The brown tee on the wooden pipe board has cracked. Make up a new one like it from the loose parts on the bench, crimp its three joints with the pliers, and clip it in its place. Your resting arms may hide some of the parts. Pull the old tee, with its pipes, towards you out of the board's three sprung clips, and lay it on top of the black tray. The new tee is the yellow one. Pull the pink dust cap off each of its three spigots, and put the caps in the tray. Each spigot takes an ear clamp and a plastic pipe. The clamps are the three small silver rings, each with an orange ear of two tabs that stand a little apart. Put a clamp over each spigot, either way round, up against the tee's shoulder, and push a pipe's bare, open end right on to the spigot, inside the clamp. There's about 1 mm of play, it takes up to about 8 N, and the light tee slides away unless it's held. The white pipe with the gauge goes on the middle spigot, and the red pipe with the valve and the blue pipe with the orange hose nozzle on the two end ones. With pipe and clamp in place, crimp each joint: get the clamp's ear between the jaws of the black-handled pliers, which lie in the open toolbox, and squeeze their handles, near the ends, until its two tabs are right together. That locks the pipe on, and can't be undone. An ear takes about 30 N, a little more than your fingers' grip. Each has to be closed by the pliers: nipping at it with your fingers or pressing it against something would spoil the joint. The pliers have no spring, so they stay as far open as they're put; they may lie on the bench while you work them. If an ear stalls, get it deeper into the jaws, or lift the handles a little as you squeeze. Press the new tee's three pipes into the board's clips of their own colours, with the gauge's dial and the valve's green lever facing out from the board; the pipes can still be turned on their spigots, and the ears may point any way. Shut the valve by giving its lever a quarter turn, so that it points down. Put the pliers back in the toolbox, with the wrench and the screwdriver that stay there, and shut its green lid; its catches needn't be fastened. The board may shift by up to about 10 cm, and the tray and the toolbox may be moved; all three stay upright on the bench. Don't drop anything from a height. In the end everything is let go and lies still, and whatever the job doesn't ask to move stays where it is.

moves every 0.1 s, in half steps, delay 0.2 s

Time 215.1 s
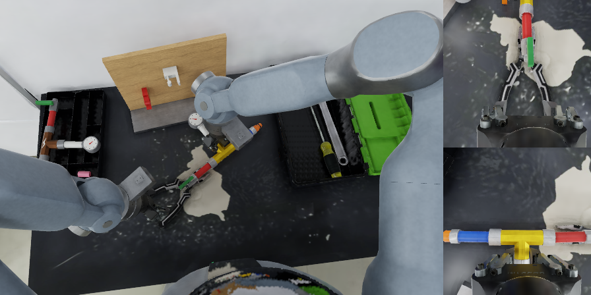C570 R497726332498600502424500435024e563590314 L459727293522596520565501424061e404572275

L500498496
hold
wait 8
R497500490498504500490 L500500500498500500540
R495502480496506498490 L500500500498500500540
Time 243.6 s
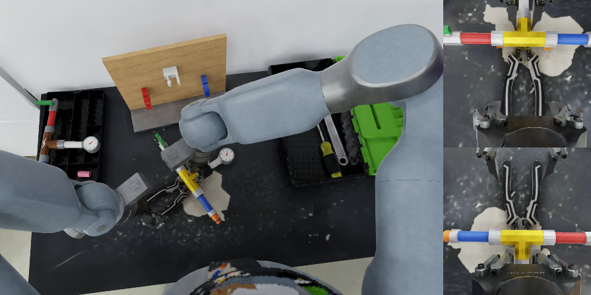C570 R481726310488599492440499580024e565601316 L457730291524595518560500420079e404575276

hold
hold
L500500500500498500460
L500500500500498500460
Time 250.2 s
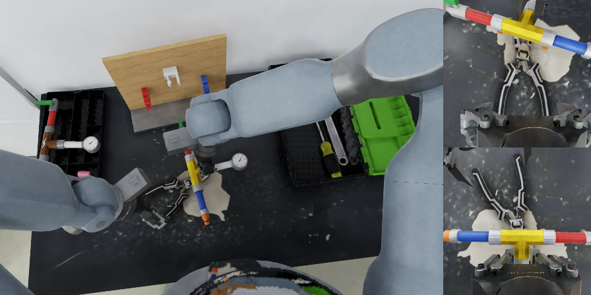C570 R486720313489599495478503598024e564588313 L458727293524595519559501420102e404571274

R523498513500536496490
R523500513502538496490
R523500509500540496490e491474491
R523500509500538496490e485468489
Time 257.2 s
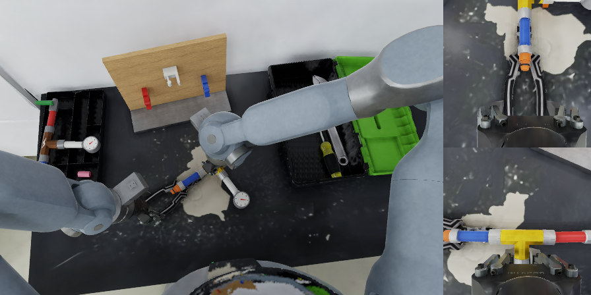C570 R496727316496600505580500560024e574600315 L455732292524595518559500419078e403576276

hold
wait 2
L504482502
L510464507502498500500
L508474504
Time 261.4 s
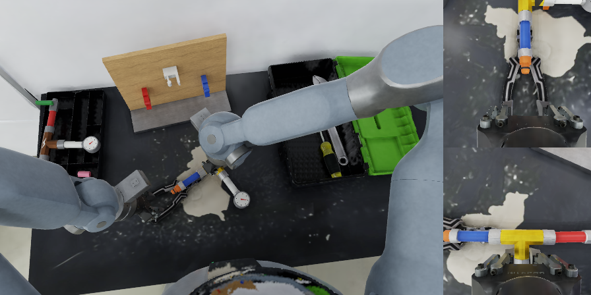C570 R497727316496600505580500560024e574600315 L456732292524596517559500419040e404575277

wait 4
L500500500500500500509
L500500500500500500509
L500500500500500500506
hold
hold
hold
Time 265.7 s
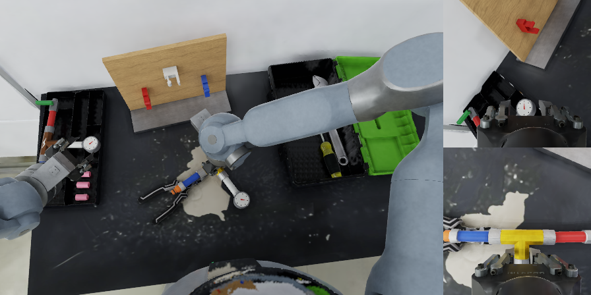C570 R497728316496600505580500560024e576604315 L411698325503573568564551442048e395557247

L492494505
L498498504
L498498504
L498498504
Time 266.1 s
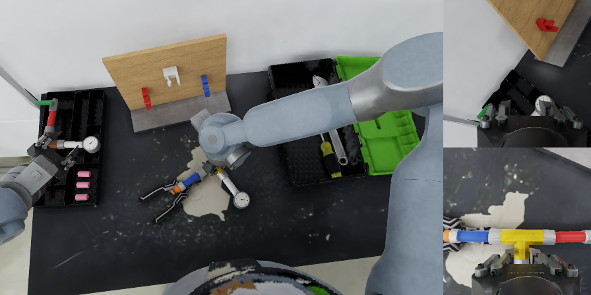C570 R497728316496600505580500560024e576604315 L405694327501569573565555447048e393557242

L498498502
hold
R500500500500500498519 L498498502500500500460
R500500500500500498519 L498500500500500500460
R498500500500500500516 L498500500500500500463
R500502498498500500505 L500500500500500500482
hold
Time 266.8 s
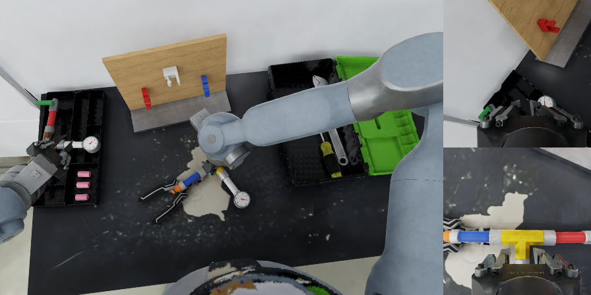C570 R497728316496600506580500560039e576604315 L404694327501568573565555447011e393557242

hold
hold
hold
R500502498513500509500
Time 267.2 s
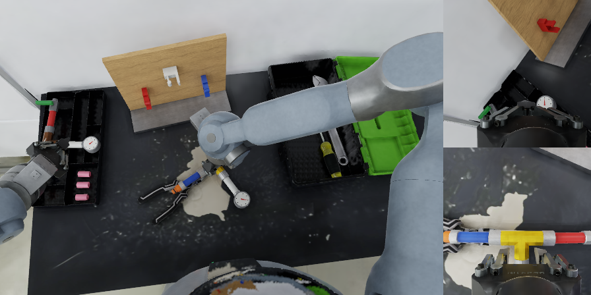C570 R497728317496600505580500560041e577605315 L404694327501568573565555447000e393557242

R500502500527500520500
R505506486529500522500
R505506484527500522500
R503506484527498522500
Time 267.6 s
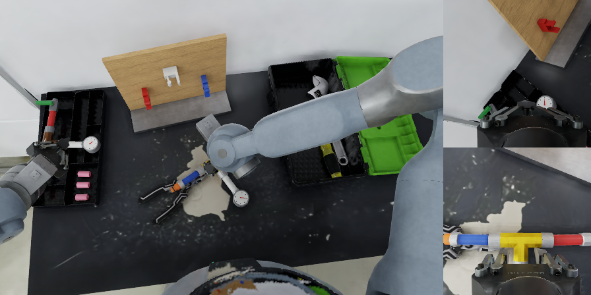C570 R496728319485596522581499559041e582607314 L404694327501568573565555447000e393557242

R507506486529498522500
R505506484529500522500
R505508484527500522500
R505508486527500522500
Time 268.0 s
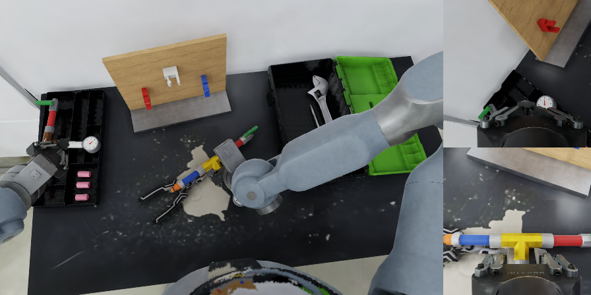C570 R495727319469585543580499559041e588613312 L404694327501568573565555447000e393557242

R509510489527500522500
R509510489513500513500
R511512489e488502503
Re486492507
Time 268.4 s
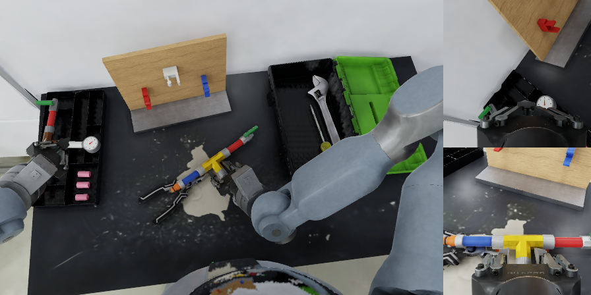C570 R495728318458571556580500560041e589619311 L404694327501568573565555447000e393557242

hold
hold
hold
R500500498500500500460
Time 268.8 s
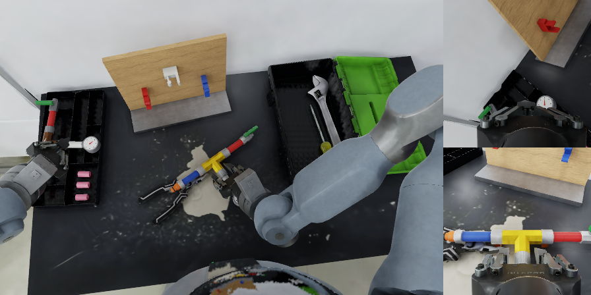C570 R496729318458571556580500560041e589620311 L404694327501568573565555447000e393557242

R500500498500500500460
R500500500500500500470
R500500498500500500477
R500500498500500500477
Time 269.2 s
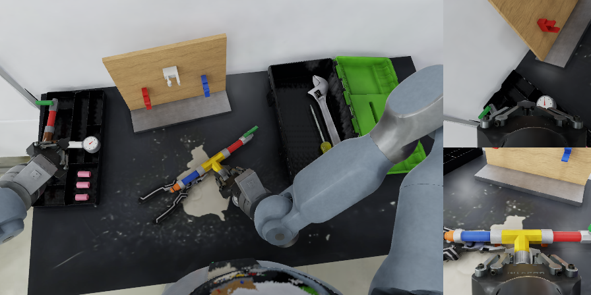C570 R496729318458571557580500559024e588619311 L404694327501568573565555447000e393557242

R500500498500500500477
R500454500500498498490
R500406502500496498490
R493398518508482499490
R493424522510468495490
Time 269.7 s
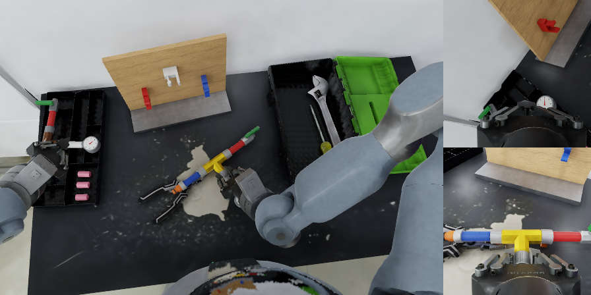C570 R497724317459573555580499560024e590615311 L404694327501568573565555447000e393557242

R504460524511466491490
R504470528513466491490
R506480528513468491490
R508478533515468491490
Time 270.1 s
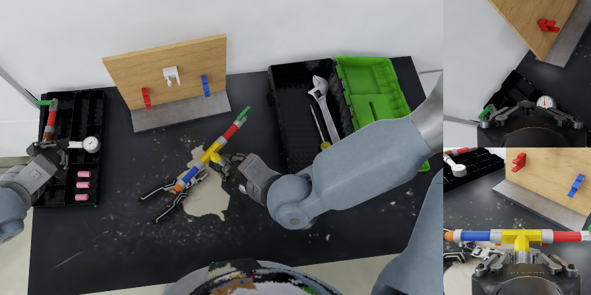C570 R496711319449572548562491578024e597597306 L404694327501568573565555447000e393557242

R508480533516466493490
R506480532516466493490
R508480535518468493490
R506478534518468495490
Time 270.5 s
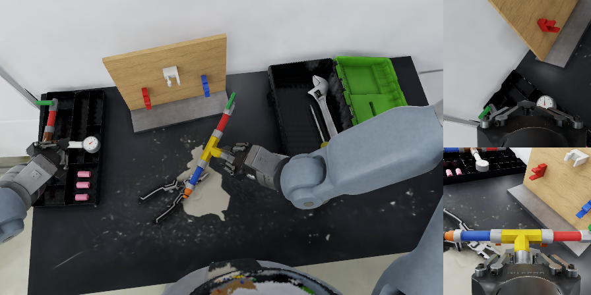C570 R496709323443571542542481589024e599589303 L404694327501568573565555447000e393557242

R508480533518470497490
R506478534520470497490
R504480532520470497490
R502480532522470497490
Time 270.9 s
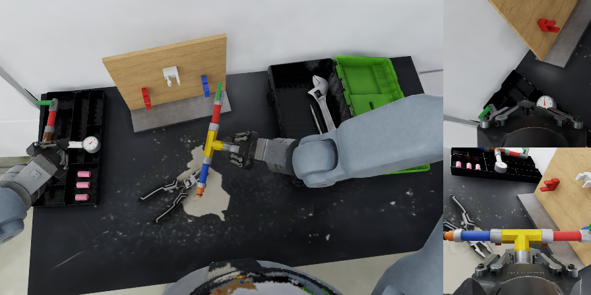C570 R497705327436568535518469593024e600582300 L404694327501568573565555447000e393557242

R502482532524470496490
R500482532524470496490
R498482532524472496490
R496484530526474494490e494492500
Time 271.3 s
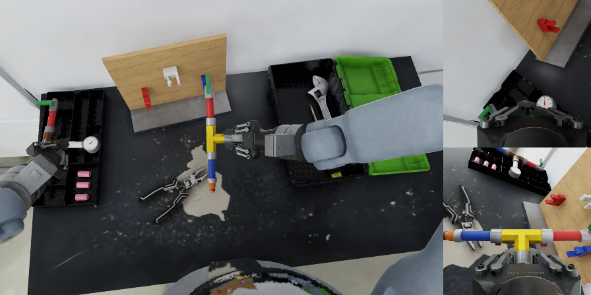C570 R497702331430565529495455589024e599578299 L404694327501568573565555447000e393557242

R494484528526474494490e492492500
R492484528526474494490
R490484531529476492490
R488486529529478490490
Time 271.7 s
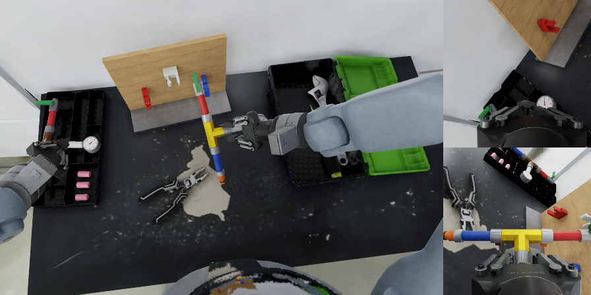C570 R497700335428564526475441577024e597576299 L404694327501568573565555447000e393557242

R484488527529478488490
R484488527531478488490
R482488527531480486490
R482490527529482484490
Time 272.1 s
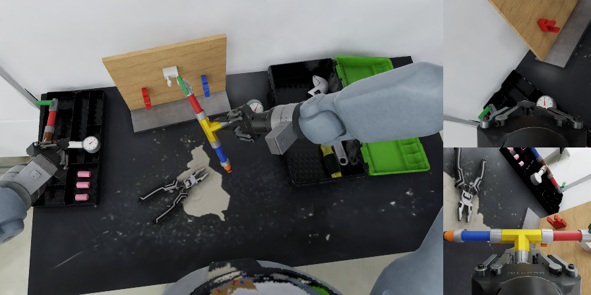C570 R494699340429565526456429555024e589572300 L404694327501568573565555447000e393557242

R478490525529482482490
R476492525531484482490
R471490522529484482490
R469492516527484480490
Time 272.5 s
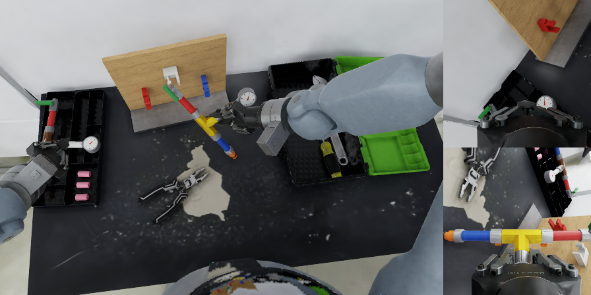C570 R492699344435569532440427534024e580568301 L404694327501568573565555447000e393557242

R469494516527486478490e460488502
R469496516528486476490e468496504
R467496514526488476490
R463496514526488476490
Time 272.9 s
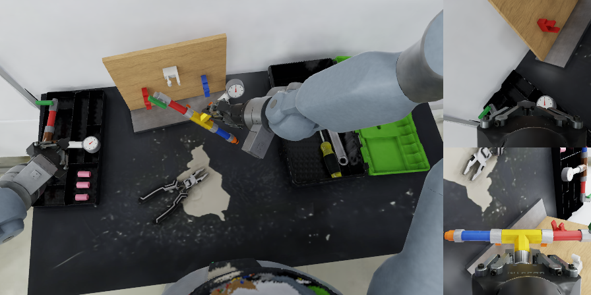C570 R488699347442572538427434516024e571565302 L404694327501568573565555447000e393557242

R465496516526488474490e452500505
R465498516526490474490e459508507
R463496518526492476490
R461500514524490473490
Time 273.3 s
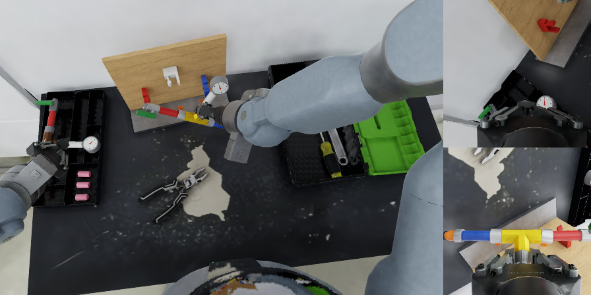C570 R483701350456576548413451497024e558564302 L404694327501568573565555447000e393557242

R463498518524490471490e446514505
R463494522524490471490e485538523
R463496516519494477490
R469498514515496481490
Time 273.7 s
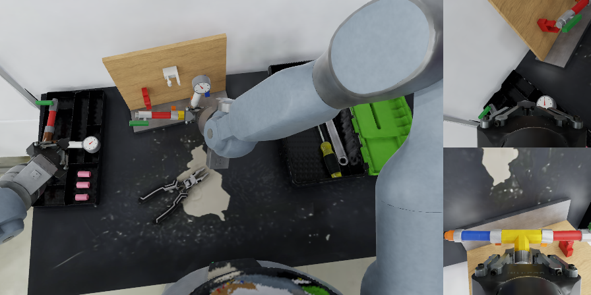C570 R478702352468576557406471485024e548566303 L404694327501568573565555447000e393557242

R471498512513496483490e502548526
R481496509508498493490e517540523
R484496507504498496490
R489496509506498492490
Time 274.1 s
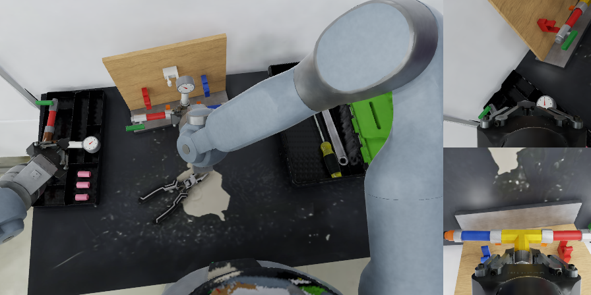C570 R473702354477574563403487479024e546575307 L404694327501568573565555447000e393557242

R483494509509498491490e499530514
R484498507507498490490e507538516
R484498507506498492490
R487496511506500494490
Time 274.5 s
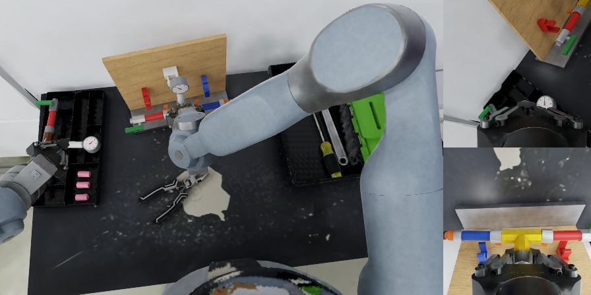C570 R472703355481573566403496477024e546580310 L404694327501568573565555447000e393557242

R488496505e505522508
R492494503e510514507
R496494506
R498494506
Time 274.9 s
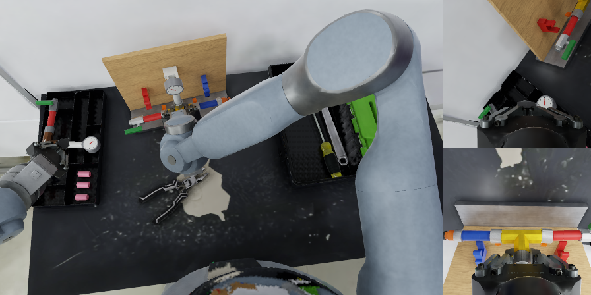C570 R470703355483572568403501476024e546585312 L404694327501568573565555447000e393557242

R496494506
R496494506
R496494506
R496494506
R496492506
R498494504
R500496502
R500496502
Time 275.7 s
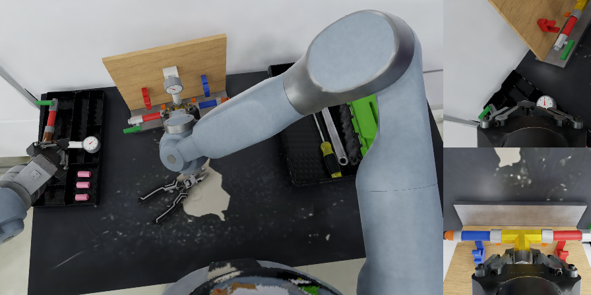C570 R470703355483572568403500476024e547585312 L404694327501568573565555447000e393557242

R500496502
R500496502
R500496502
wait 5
R495498520492500498490
R492498534486500497490
R489490545490502501490e537532514
R494494528e537542516
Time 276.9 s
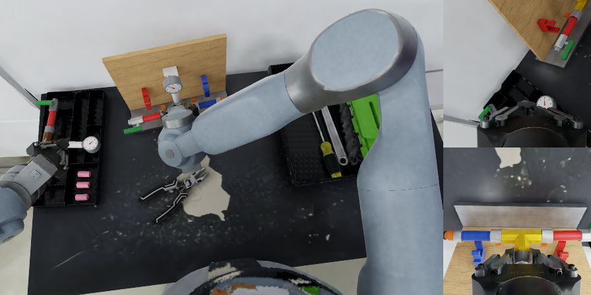C570 R469702358484575564403500476024e549586312 L404694327501568573565555447000e393557242

R497504514
R493504510
R493502514e515532509
R493500516e521540511
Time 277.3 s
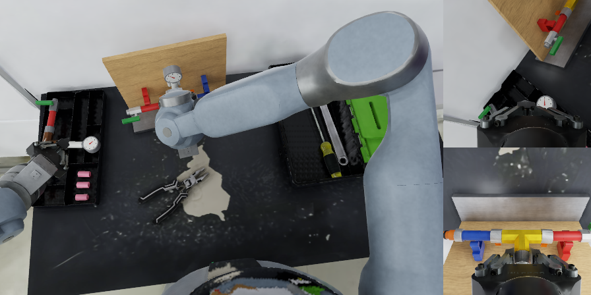C570 R469702362484576563403499476024e553591314 L404694327501568573565555447000e393557242

R493500518
R493498518
R495496518e512528505
R495498514e516534507
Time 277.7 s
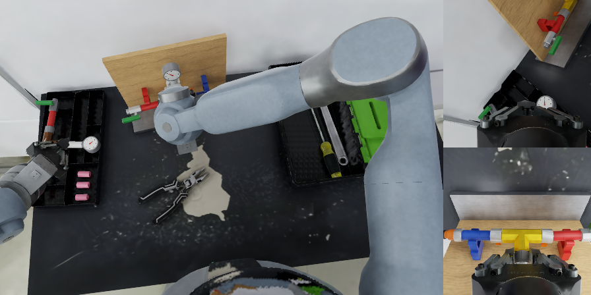C570 R468702365484577562403499476024e556596315 L404694327501568573565555447000e393557242

R493498516
R495498518
R497498516
R497498512e506516502
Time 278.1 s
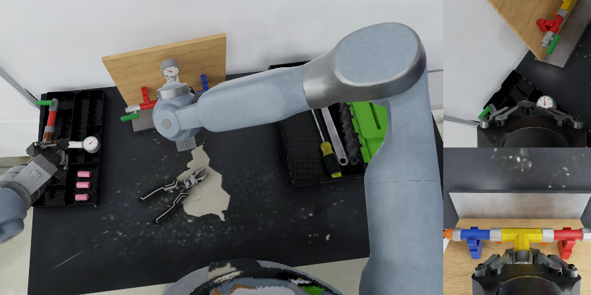C570 R467702365484577562403499476024e558600316 L404694327501568573565555447000e393557242

R497498510e506516502
R500498508
R500498508
R500498508
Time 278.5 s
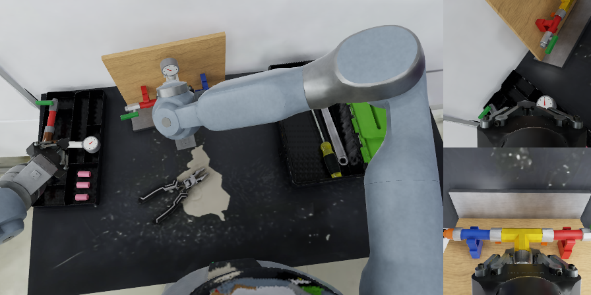C570 R467702366484577562403499476024e558602316 L404694327501568573565555447000e393557242

R500498508
R500498508
R500498508
R500498508
R500498508
R500498508
R500498508
R500494504516502503490
R500490500530502506490
R498498498520500503490
R496506498e508532502
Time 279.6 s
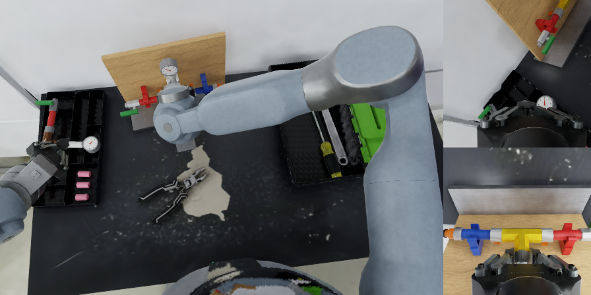C570 R467700368483569571403499478024e558603316 L404694327501568573565555447000e393557242

R496506504e514536503
R496506502
R496500506
R495500510
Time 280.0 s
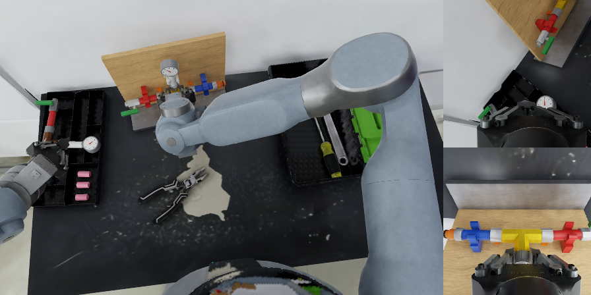C570 R467701368483567572403500477024e559606317 L404694327501568573565555447000e393557242

R495500512e510528501
R495498510e514534501
R497498510
R497496510
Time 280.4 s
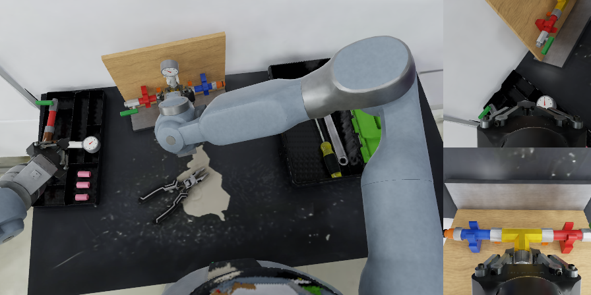C570 R466701368483568571403500477024e559609317 L404694327501568573565555447000e393557242

R499496510
R500496508
R500496508
R500496508
R500496508
R500496508
R500496508
R499496510
R500496508
R500496508
R500496508
R500496508 L501500508e503500508
R500496508 L510500531500500504500e510502529
R500496508 L526502560502500506500e521508555
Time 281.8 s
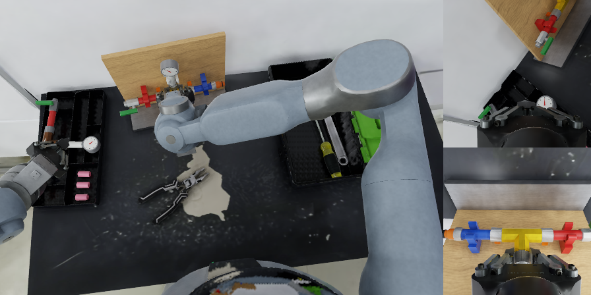C570 R466701369483568571403500477024e560611317 L404694327501568573565555448000e393557243

R500496508 L551506579504502504500e527516576
R499496510 L575516585e533524588
R500496508 L593524580e536530590
R500496508 L604528569498502498500e535534582
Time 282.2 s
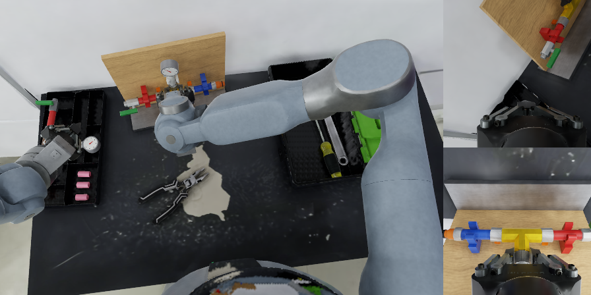C570 R466701369483568571403500477024e560611317 L411695339499567574564557449000e397559254

R500496508 L593528548496502496500e528532564
R500496508 L562518528e518522539
R500496508 L523508511e507510516
R500496508 L504504502
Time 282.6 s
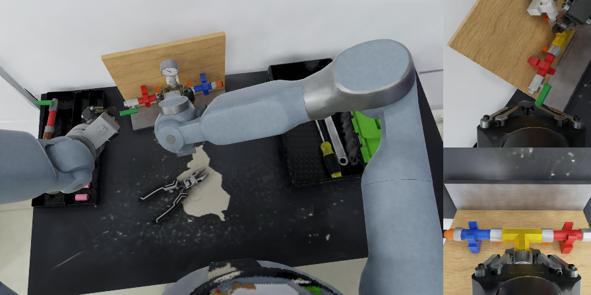C570 R466701369483568571403500477024e560611317 L430699351501568573564556447000e403565268

R500496508
R500496508
R500496508
R500496508
R500496508
R500496508
R500496508
R500496508
R500496508
R500496508
R500496508
R500496508
R500496508 L500518498
R500496508 L502536494500500498500
R500496508 L502546494
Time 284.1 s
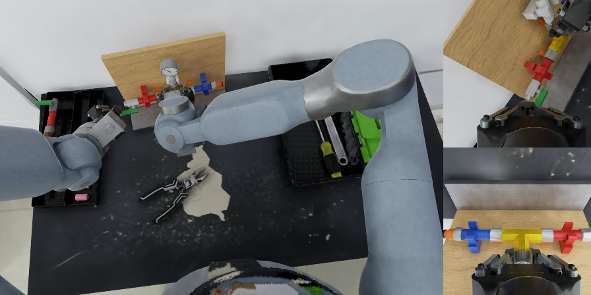C570 R466701369483568571403500477024e560611317 L431701352501568573564556447000e404567271

R500496508 L500544498
R500496508 L506542504
R500496508 L511542509
R499496510 L521532511
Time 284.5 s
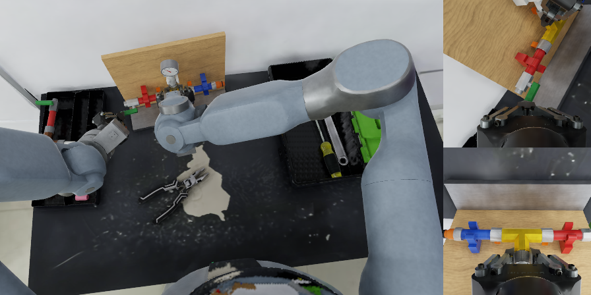C570 R466701369483568571403500477024e560611317 L432710352501568573565555447000e404574276

R500496508 L525524512
R500496508 L527514510
R500496508 L522510505
R500496508 L496504498
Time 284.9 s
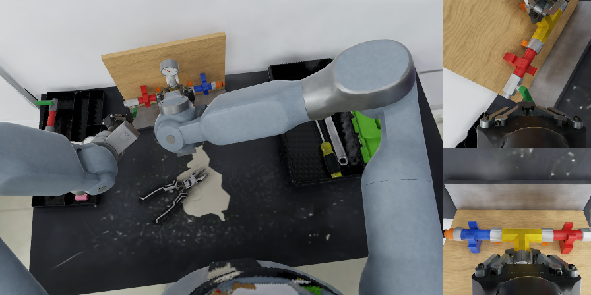C570 R466701369483568571403500477024e560611317 L436715354501568573565555447000e406579281

R500496508 L478502493
R500496508 L454478465
R500496508 L440456440
R500496508 L441444424
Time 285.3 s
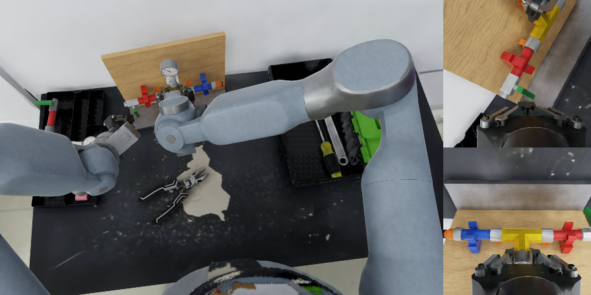C570 R466701369483568571403500477024e560611317 L434715353501568573564556447000e405579280

R500496508 L447444421
R500496508 L471466452
R500496508 L495490480
R500496508 L506500494
